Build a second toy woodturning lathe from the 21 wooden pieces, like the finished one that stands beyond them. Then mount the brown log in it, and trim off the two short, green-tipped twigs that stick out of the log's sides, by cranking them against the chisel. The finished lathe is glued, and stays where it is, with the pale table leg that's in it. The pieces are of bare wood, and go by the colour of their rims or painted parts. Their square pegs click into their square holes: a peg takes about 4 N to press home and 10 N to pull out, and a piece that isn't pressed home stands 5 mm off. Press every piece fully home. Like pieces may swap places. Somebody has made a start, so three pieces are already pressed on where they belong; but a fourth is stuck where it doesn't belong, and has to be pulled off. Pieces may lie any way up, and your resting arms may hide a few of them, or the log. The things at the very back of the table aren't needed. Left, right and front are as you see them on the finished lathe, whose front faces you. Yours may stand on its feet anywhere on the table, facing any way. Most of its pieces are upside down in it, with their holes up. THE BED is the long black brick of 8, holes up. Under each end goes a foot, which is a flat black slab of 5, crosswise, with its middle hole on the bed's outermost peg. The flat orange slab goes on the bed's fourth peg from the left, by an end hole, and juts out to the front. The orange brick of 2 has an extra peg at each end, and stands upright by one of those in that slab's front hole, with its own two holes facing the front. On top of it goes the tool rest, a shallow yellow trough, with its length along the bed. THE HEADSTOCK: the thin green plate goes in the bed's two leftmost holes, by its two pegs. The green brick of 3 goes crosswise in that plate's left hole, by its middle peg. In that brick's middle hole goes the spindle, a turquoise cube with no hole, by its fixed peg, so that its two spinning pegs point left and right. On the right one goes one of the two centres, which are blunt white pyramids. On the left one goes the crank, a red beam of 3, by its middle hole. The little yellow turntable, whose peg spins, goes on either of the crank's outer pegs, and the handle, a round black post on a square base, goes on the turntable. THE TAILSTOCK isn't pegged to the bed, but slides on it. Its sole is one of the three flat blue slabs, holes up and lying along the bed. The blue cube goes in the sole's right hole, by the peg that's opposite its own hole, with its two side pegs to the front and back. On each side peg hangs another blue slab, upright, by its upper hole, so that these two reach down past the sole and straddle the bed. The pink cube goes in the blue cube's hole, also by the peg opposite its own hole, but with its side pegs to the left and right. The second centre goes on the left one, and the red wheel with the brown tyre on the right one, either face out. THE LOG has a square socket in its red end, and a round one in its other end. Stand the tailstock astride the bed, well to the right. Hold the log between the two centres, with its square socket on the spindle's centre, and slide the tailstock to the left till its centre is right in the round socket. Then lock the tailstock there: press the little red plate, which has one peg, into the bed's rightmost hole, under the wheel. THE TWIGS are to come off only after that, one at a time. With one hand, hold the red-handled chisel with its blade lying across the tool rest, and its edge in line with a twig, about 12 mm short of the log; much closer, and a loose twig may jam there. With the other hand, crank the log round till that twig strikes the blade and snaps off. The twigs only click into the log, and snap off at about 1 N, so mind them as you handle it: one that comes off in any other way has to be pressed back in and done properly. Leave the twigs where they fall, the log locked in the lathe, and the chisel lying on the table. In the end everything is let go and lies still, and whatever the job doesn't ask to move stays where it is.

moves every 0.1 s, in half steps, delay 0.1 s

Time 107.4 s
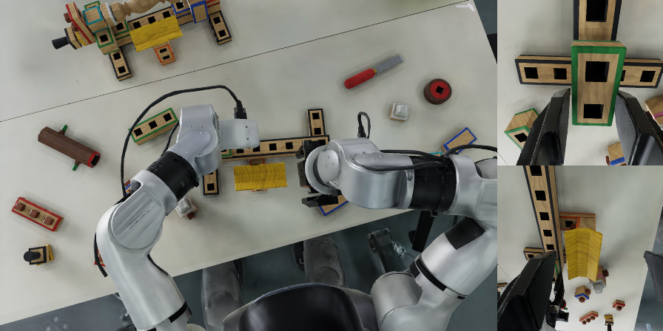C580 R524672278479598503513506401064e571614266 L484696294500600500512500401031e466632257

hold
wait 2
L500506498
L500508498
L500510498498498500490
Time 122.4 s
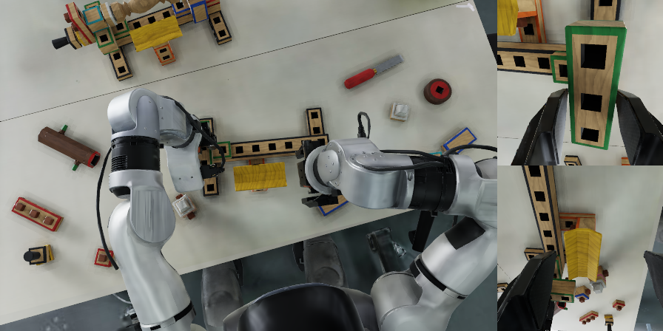C580 R524672278479598503513506401064e571614266 L481688293520598501403521490035e469632259

hold
hold
hold
hold
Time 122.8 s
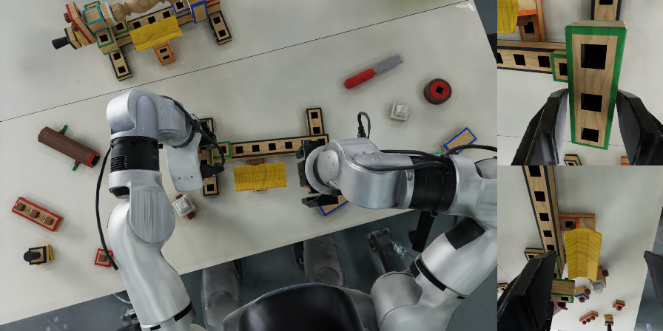C580 R524672278479598503513506401064e571614266 L481687294521598502403521490035e469632259

L502502500
L502504500500498498490
L502506499e489494495
L502506499
L502506499
L503504503
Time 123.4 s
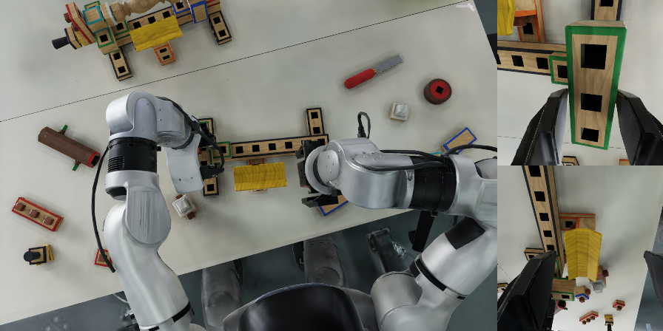C580 R524672278479598503513506401064e571614266 L481688293522598502403522489035e468632258

L502506500
L500506502
L500506500
hold
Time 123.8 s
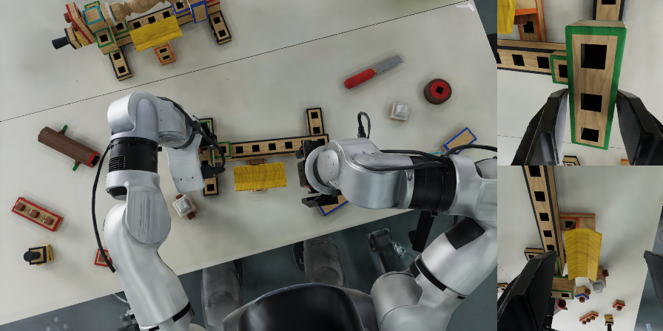C580 R524672278479598503513506401064e571614266 L482689294522598502403522489035e468632258

hold
hold
hold
L500506498
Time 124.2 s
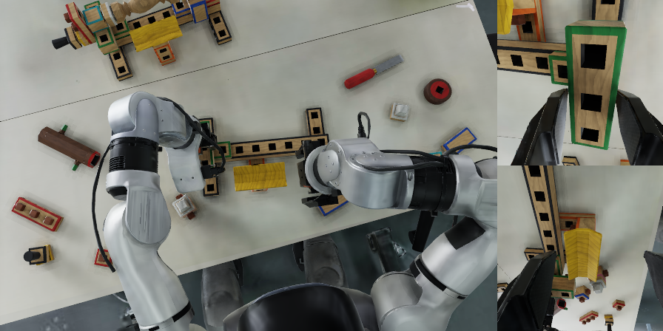C580 R524672278479598503513506401064e571614266 L482689294521598502403522489035e468632258

L500510498
L499512498
L499514496498502501490
L499516496
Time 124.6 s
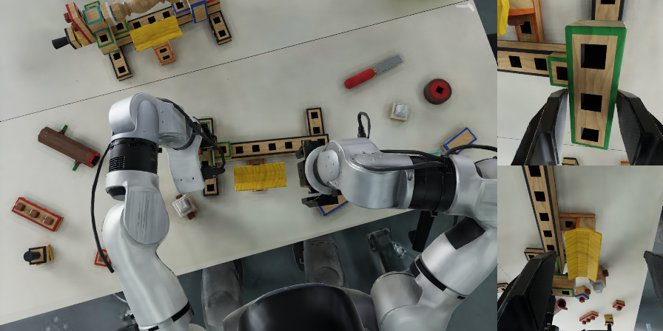C580 R524672278479598503513506401064e571614266 L482690294522598503403522489035e468633258

L499518496
L499514496
L499510496
L499510494
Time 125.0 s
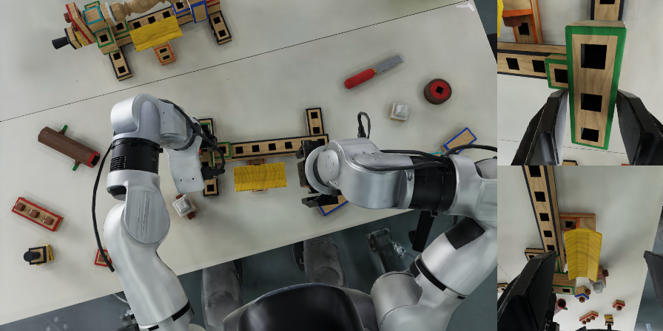C580 R524672278479598503513506401064e571614266 L482691293522598502403522489035e468633258

L501510494
L499510494
L499510494
L499510494
L499510494
L499510494495500505490
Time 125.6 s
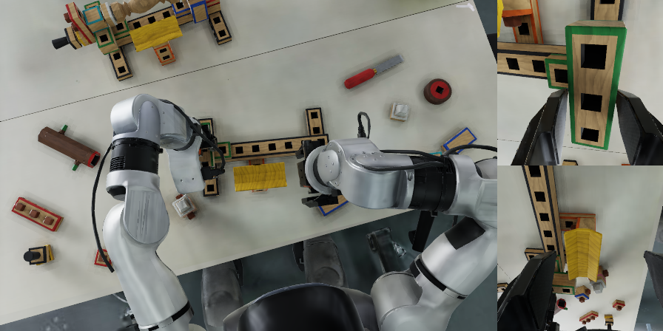C580 R524672278479598503513506401064e571614266 L482691293522598503403522490035e468633259

L499510494492500508490
L499510494492498506490
L499510496493498502490
L501506496496500499490
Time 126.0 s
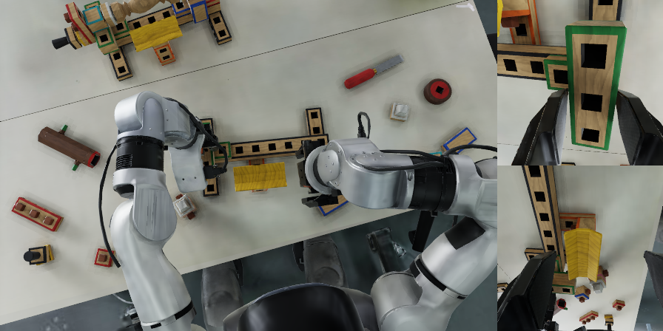C580 R524672278479598503513506401064e571614266 L482692294519598501402519489034e470634259

L498500500499500498490
L500498500
L500494502502500499490
L500494502e497492497
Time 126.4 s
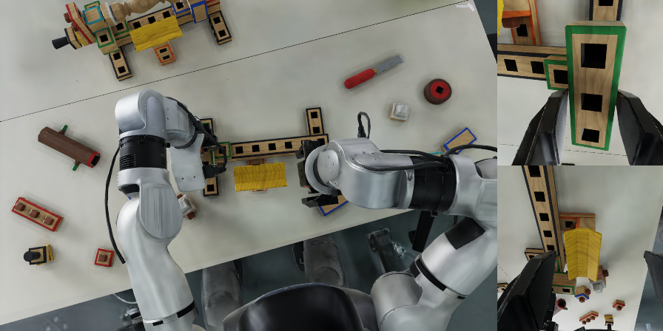C580 R524672278479598503513506401064e571614266 L481691294519598500403519489034e471635260

L502496500
L503496503
L503494503
L503494503
